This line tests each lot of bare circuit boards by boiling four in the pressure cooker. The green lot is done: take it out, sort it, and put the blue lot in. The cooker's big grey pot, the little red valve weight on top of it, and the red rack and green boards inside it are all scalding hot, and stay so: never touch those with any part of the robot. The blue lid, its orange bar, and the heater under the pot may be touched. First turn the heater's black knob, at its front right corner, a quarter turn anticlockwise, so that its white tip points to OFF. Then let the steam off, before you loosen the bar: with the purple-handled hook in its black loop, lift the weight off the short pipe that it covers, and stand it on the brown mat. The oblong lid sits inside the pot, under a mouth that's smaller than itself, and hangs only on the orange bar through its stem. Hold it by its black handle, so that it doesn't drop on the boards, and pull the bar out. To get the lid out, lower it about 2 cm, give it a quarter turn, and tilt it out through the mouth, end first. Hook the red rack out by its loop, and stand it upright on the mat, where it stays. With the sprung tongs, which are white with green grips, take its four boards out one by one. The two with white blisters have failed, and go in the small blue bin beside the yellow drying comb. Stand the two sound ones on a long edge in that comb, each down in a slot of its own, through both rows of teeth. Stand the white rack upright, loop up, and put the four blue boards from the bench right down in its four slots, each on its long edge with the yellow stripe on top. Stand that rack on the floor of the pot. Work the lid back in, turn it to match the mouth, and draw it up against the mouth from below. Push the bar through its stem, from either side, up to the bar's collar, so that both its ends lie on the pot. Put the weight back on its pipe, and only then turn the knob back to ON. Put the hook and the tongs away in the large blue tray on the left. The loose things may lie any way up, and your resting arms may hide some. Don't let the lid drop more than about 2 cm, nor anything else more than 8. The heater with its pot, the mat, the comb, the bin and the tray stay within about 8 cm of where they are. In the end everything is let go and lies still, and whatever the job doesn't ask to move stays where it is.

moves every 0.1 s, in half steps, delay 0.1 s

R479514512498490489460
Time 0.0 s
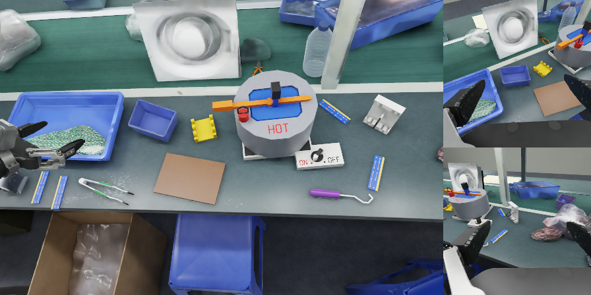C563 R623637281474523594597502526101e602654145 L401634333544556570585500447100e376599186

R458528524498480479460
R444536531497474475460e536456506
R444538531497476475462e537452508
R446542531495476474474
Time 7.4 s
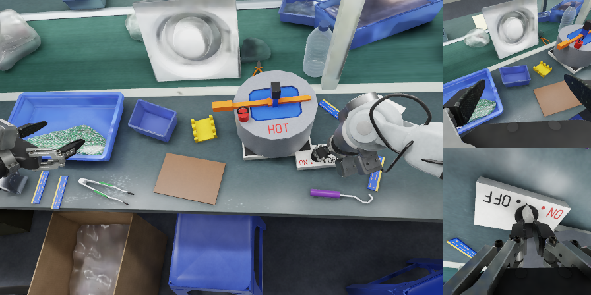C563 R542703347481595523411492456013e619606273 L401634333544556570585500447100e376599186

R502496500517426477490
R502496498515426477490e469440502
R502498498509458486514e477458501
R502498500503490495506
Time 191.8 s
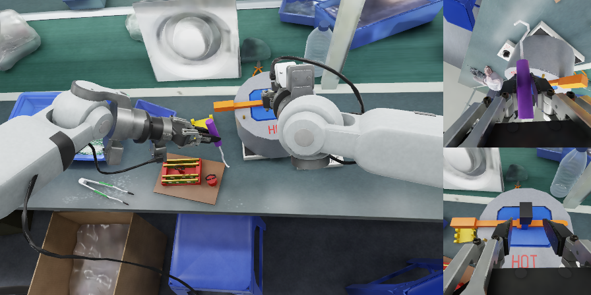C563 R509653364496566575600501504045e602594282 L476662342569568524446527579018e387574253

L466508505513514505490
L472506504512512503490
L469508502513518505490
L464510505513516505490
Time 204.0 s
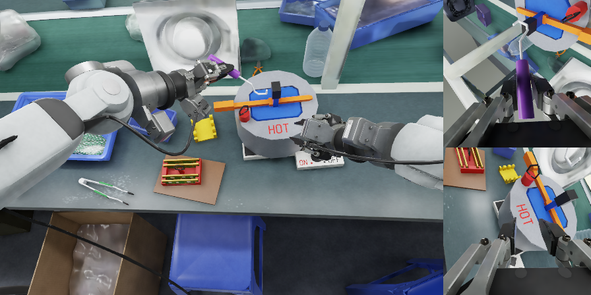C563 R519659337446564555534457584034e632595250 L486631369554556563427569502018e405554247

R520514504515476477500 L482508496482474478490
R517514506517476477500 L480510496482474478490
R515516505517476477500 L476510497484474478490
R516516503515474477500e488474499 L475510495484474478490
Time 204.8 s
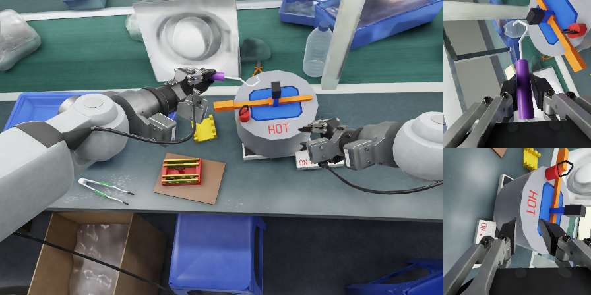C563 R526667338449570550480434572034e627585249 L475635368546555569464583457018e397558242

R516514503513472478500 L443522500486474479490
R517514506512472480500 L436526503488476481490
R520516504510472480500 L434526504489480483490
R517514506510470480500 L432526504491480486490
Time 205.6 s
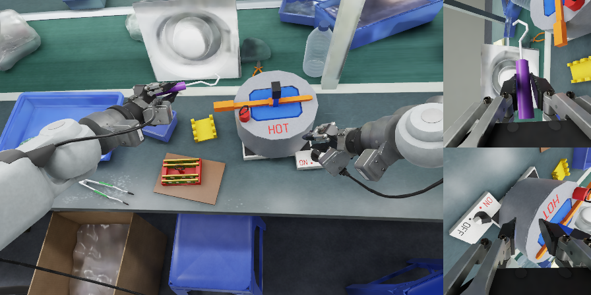C563 R532673338451578539433437540034e624581252 L449646369538556574501580439018e387567235

R517514506509470479500e493502513 L429524507493480486490
R517514506509470479500e496504511 L429524505493480486490
R513514505508470481500 L429524505491480484490
R513514505510468482500 L429522507491480484490
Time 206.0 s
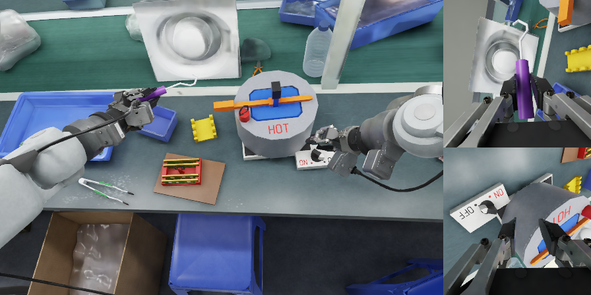C563 R535676339454582534419446522034e622580254 L438650369534556575515576436018e383571233

R513514505508468481500 L427524507493480486490
R514516503508470481500 L427524505493480486490
R515516505508470481500 L429526505491480486490
R514516503508470481500 L429524507491480486490
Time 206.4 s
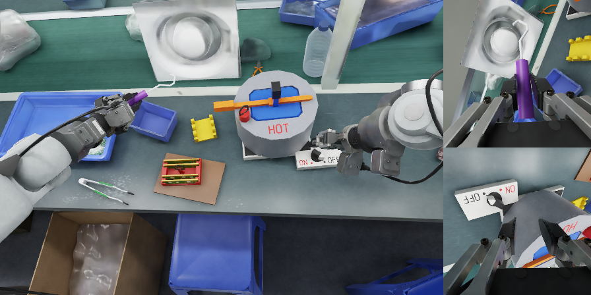C563 R538679340459587528409459495034e620580257 L422656370529558576534568435018e379576230

R513514505508470481500 L429524507493480486490
R512514503508468481500 L427524505493482486490
R512514503508468481500 L427526505492482488490
R510514502508470481500e477482511 L427522507492482488490
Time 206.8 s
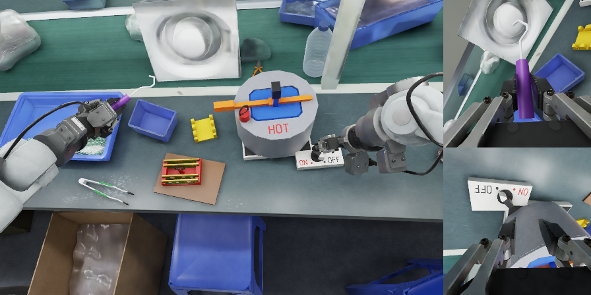C563 R540681341466591525408473471034e618579259 L409662370525559576548561437018e377580229

R510514502508470481500e471472510 L429524505493482486490
R518514502509468479500 L427524507493482486490
R520514504509468479500 L427526505492482488490
R514512503508476483500e468470507 L427524507492482488490
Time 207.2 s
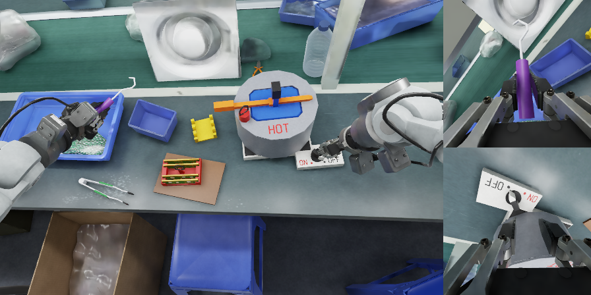C563 R542684341473593524415489449034e613576261 L395666371521561576561552441018e375583228

R506510501504480489500e460460506 L429528505492482488490
R512506503504484489500 L427526505492482488490
R514506503504488491500 L429526505492484488490e485532501
R509506504506486491500e463466500 L427526505494484489490e485536503
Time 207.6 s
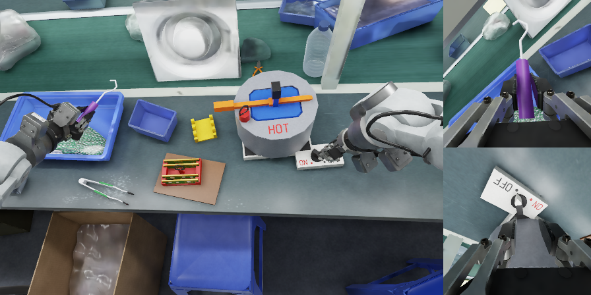C563 R543686342478595523422497438034e608572263 L384671372518563575571544445018e373587229

R508508500504482489500e451458502 L429524507494482489490
R515506499505484487500 L435522507494484489490
R512504503504490493500 L445516507496488491490
R504504501503492495500e461472500 L454514504495490493490
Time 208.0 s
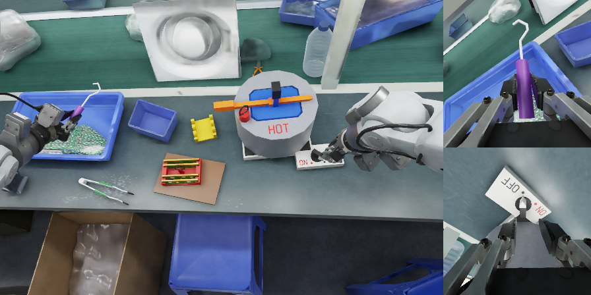C563 R544687342482595524430505429034e602567263 L371676372515565574580536452018e371593230

Re453464498 L473506502497494495490
R508498500 L479504504499494496490
R508498502 L479506502499494496490
Re474482498 L477510501497494495490
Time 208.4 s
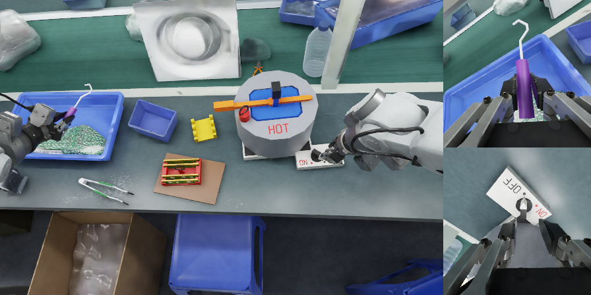C563 R544687342484595525432508427034e596562263 L364679373513567573584532456018e370595231

Re466478497 L481506502497496495490
R506498501 L485504503
L487504501500496498490
L490504500
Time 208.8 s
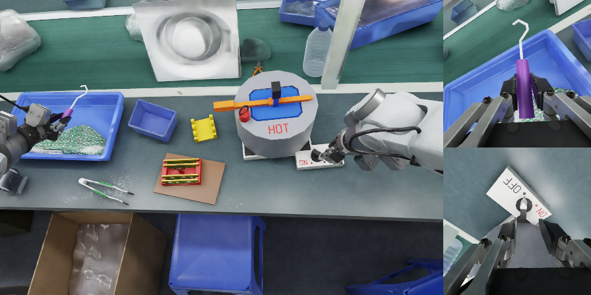C563 R544687342484595525433508427034e593560263 L361680373513567573586529457018e370597232

Re473486500 L490504500498496498490
Re471484500 L487504501
L491502502
L496502501
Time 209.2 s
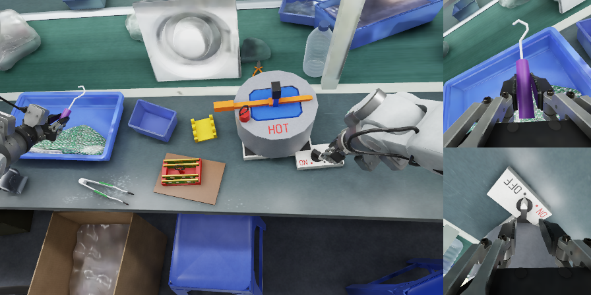C563 R545687342484595525432508427034e590558263 L359681373512568573587528459018e370597232

hold
hold
hold
hold
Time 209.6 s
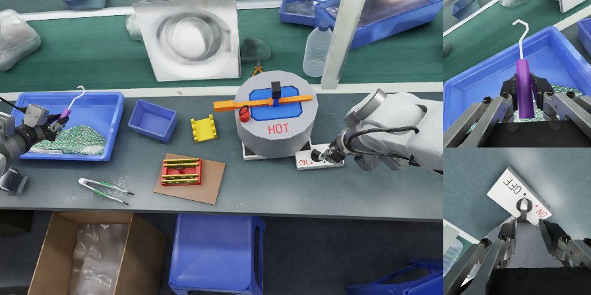C563 R545687342484595525432508427034e590558263 L358681373512568573587528459018e370597232

L473510502497494493490
L446520503494486489490
L426526503492482488490
L429524505492482488490
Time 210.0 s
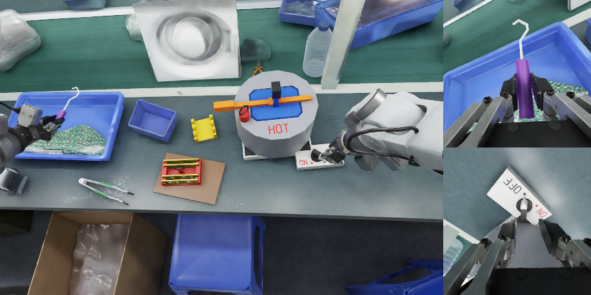C563 R545687342484595525432508427034e589558263 L352683373512569572591522464018e370599235

L425526504492482490490
L427526505492484490490
L426526503492484490490
L424526502492482490490
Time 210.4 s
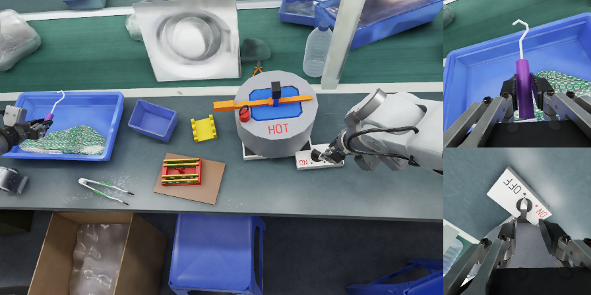C563 R545687342484595525432508427034e589558263 L339688374511571569596512474018e371601243

L428532503492484490490
L432538504493486492490
L451554500495490497490
L472568498496494499490
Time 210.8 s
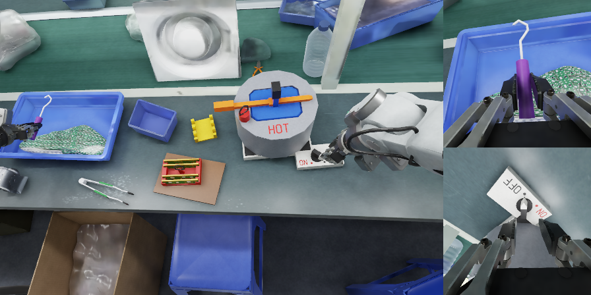C563 R545687342484595525432508427034e589558263 L327695375509573568599503483018e374604253

L493576496
L497576497
L498554498
L498532498
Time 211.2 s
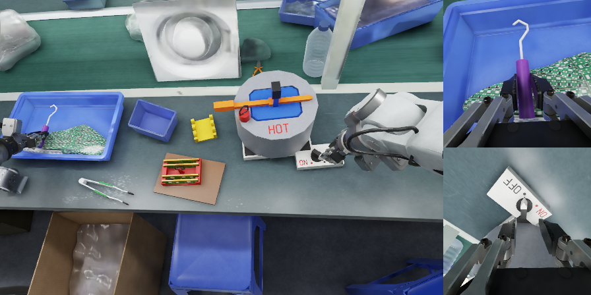C563 R545687342484595525432508427034e589558263 L325708375508574567599503485018e375610260

L500510502500500500517
L502504502500500500517
L502500502500500500515
L502500500500500500505
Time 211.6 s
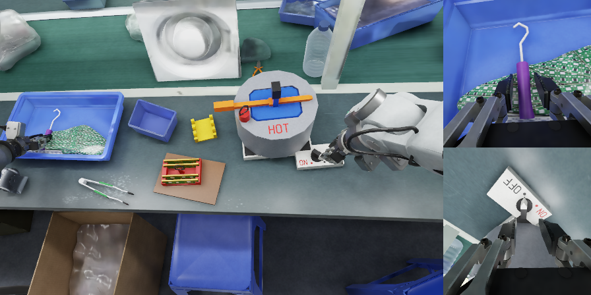C563 R545687342484595525432508427034e589558263 L325711375508574567599503485031e376612261

hold
hold
hold
L500470500
L500444500
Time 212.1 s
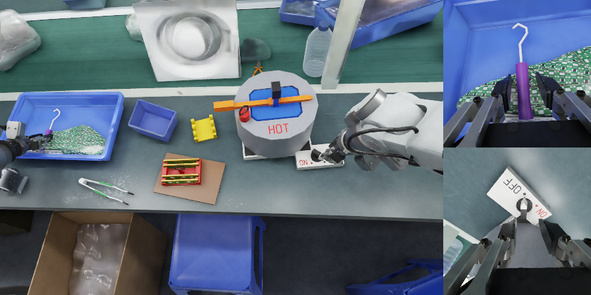C563 R545687342484595525432508427034e589558263 L325710374508574566599503485033e376612260

L499434504
L502462500
L500472498
L499474496
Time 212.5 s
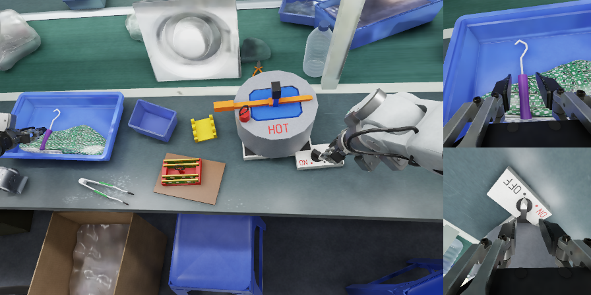C563 R545687342484595525432508427034e589558263 L325700375508574567599503485033e375607257

L498470500
L502476500
L500482498
L500486498
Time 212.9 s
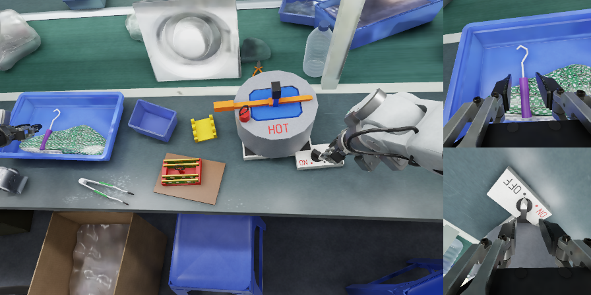C563 R545687342484595525432508427034e589558263 L325695375508574567599503485033e374605255

L501490496
L501492496
L500490498
L500490498
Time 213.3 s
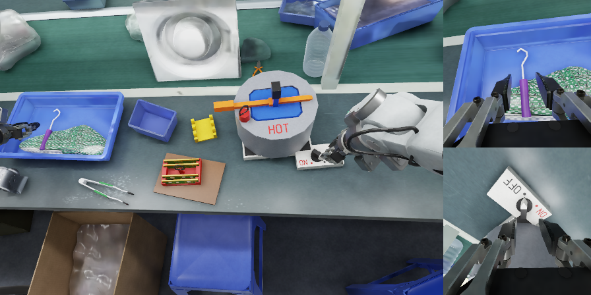C563 R545687342484595525432508427034e589558263 L325692375508574567599503485033e374604254

L500492498
hold
hold
L501502496
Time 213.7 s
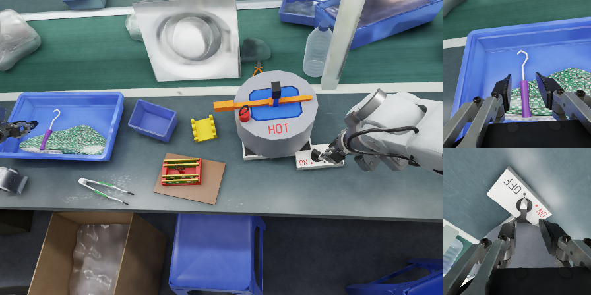C563 R545687342484595525432508427034e589558263 L325691375508574567599503485033e374603254

L501502496
hold
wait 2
R496520507500500502491 L520502484499516506532
R492542517500498502491 L539500470497532512532
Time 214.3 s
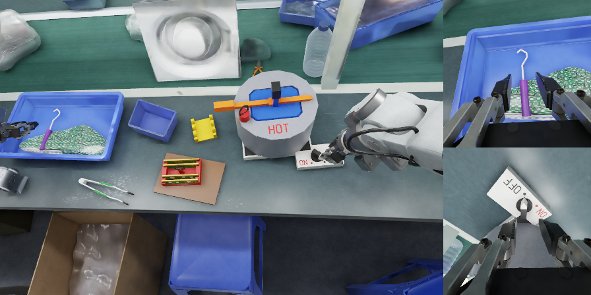C563 R544688342483595525432507427033e589558263 L326691374509574566598504483037e374603253

R494554519500498500493 L549498463497536512524
R493552521 L550496466499538512507
R492546517 L553498464499538512500
R491542514e507538532 L549498463497536512500
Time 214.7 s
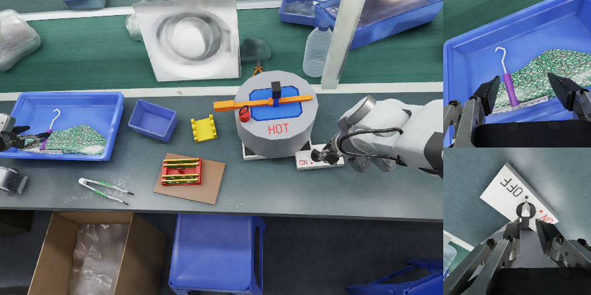C563 R543697345483595525433507426025e588564270 L334691367518577561590512457065e373600248

R492528510e514532521 L551496464498538510500
R494516507 L548496465499538512500
R499504506500500500475 L547498463499536512500
R501500504500500500475 L553498462497538512500
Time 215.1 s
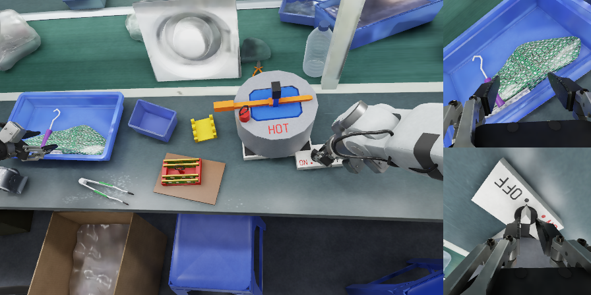C563 R542702347483595525433507426020e589568274 L344691359527580553573519435065e372598243

R500500502500500500485 L551498464496538511500
R498500500500500502487 L548496465496538511500
R498500500500500502487e512508501 L544496468494538509500
R500500500500500500487 L544498468492538509500
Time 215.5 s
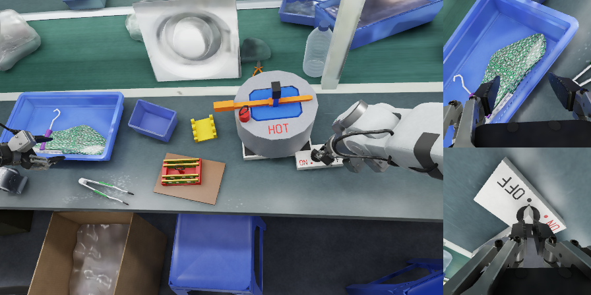C563 R542702347482595525433507426013e589569274 L354691352534584542551521416065e373594242

R500500502492532509490 L539500470490536508500
R500500500486564519490 L539498470488536508500
R500500502485574523490 L537502471488538508500
R498500500483574523490 L536504473490538508500
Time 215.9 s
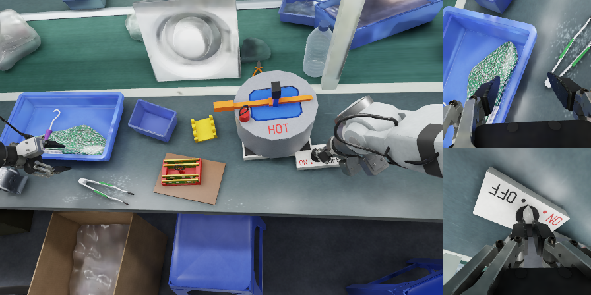C563 R542703347481595524414496450012e592570274 L362691345539589525525516405065e375591246

R500500500482576525490 L537510471490536508500
R500500502484576525490 L541512472488536508500
R498502500485574523490 L543516470488538508500
R498502500485574523490e535526499 L541518470488540508500
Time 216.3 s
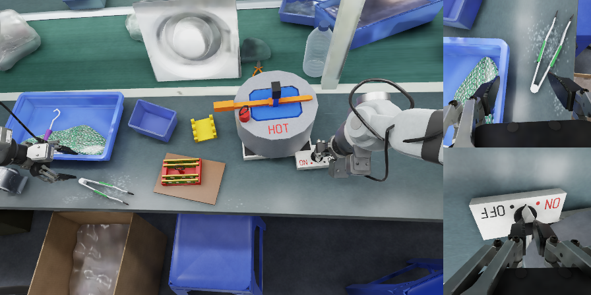C563 R543703345478595524403477505015e595572274 L370693339538592508498509400065e378589252

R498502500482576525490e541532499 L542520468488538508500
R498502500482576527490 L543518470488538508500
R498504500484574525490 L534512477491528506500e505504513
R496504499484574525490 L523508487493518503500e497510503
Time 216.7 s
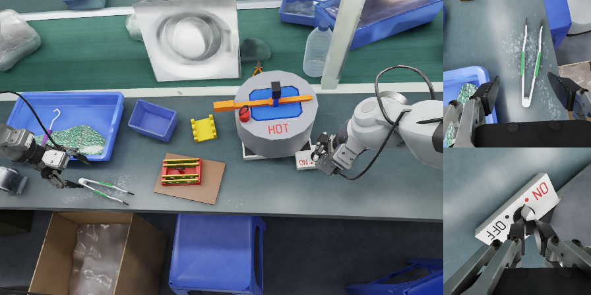C563 R542703344476594525426465558017e600577274 L377697333532594490472500404065e382587258

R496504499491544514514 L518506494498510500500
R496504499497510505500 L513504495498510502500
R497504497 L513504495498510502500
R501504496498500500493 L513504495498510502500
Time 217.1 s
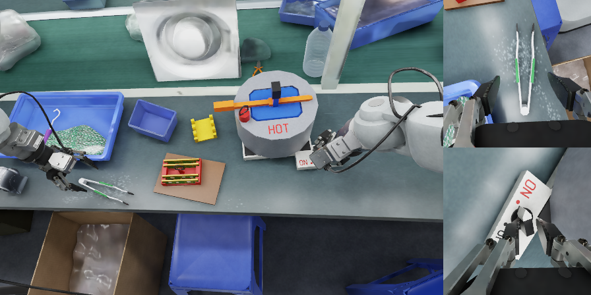C563 R541703344475593527447463576028e604579273 L380698330529594485464496407065e382588258

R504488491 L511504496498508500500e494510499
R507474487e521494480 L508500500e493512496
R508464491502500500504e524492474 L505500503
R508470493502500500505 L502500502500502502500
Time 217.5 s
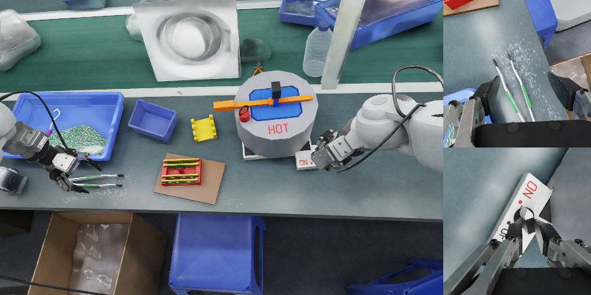C563 R542700342475593526447464577021e605578271 L382699329529594482460495409065e381589258

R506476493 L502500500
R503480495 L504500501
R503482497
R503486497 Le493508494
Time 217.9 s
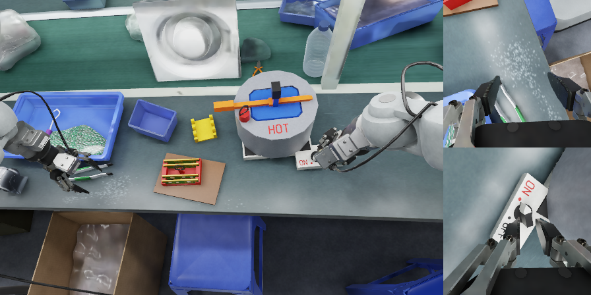C563 R543696341475593527447464577025e607577268 L382699329528594482459494409065e381589259

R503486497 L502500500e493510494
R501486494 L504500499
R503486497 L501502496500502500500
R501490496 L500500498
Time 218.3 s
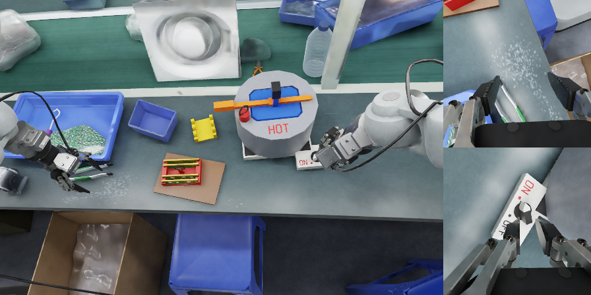C563 R543694341475593527447464577025e608576267 L382699330528594482459495409065e381590258

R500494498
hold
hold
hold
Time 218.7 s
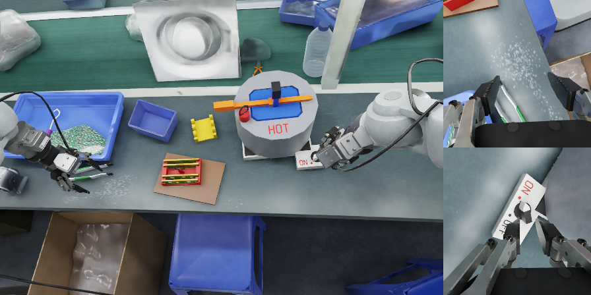C563 R543693340475593527447464577025e608575266 L382699329528594482459495409065e381590258

hold
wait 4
L474500509499490506469
L447500517499478512469
L432500522501472515477
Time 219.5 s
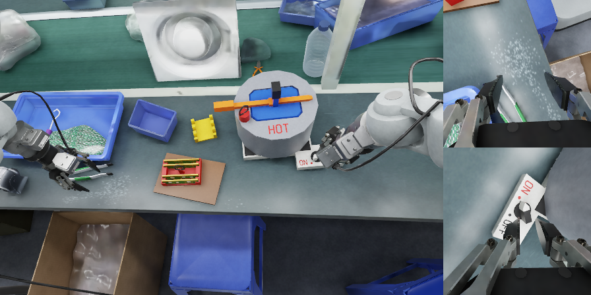C563 R543693340475593527447464577025e608575266 L379699330526595483463493407049e381590258

L432502522503472515493
L432502522503470515500
L432502520501472515500
L437502519501474515500
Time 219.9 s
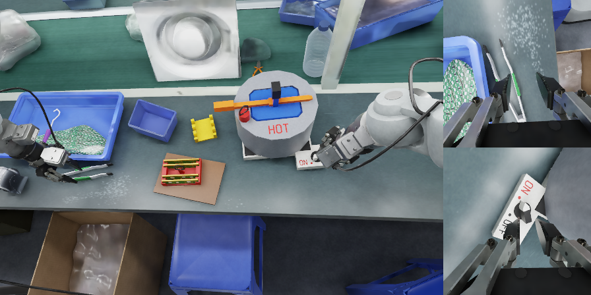C563 R543693340475593527447464577025e608575266 L366699334519598489483492402035e381590259

L445500517501478513500e514492519
L456500513502482511500e514492519
L470500506500490508500
L478502506499492504500
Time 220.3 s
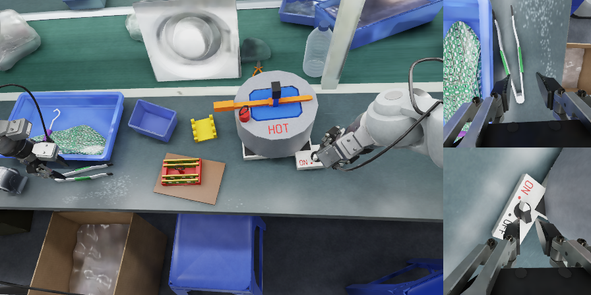C563 R543693340475593527447464577025e608575266 L356699337513599492498492400035e383589262

L478502508499490504500
L478500508501490504500
L484498509501494504500
L484500507501494504500e512494513
